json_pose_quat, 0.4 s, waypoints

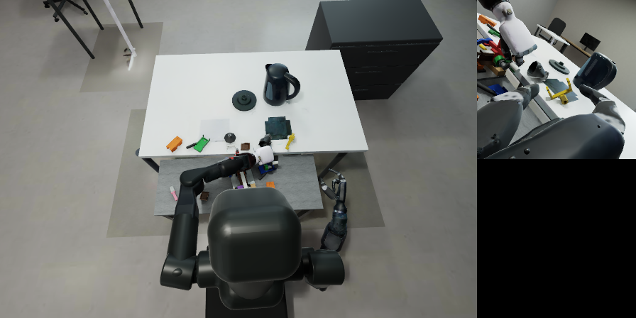R 355 -360 156, 75 66 -2, 57 -64 51, 46, tips -1 94 169, -4 160 182, -10 98 117, -31 99 119, -48 100 120. L 498 -103 31, 40 11 -91, 15 -99 -6, 10, tips -7 116 156, -7 154 165, 8 110 110, 33 113 109, 41 114 111. Camera 40 24 1092, 40 1 -92, -2 -100 -2
{"right": {"position": [0.355, -0.360, 0.156], "rotation": [0.063, -0.579, -0.420, -0.696], "gripper": 0.046, "thumb": [-0.001, 0.094, 0.169], "index": [-0.004, 0.160, 0.182], "middle": [-0.010, 0.098, 0.117], "ring": [-0.031, 0.099, 0.119], "little": [-0.048, 0.100, 0.120]}, "left": {"position": [0.498, -0.103, 0.031], "rotation": [0.044, -0.974, -0.067, -0.209], "gripper": 0.010, "thumb": [-0.007, 0.116, 0.156], "index": [-0.007, 0.154, 0.165], "middle": [0.008, 0.110, 0.110], "ring": [0.033, 0.113, 0.109], "little": [0.041, 0.114, 0.111]}}

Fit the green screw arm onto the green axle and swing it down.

{"right": {"gripper": 0.050, "thumb": [-0.001, 0.095, 0.168]}, "left": {"position": [0.522, -0.077, 0.031], "rotation": [0.022, -0.976, -0.107, -0.189], "gripper": 0.000, "thumb": [-0.007, 0.115, 0.157]}}
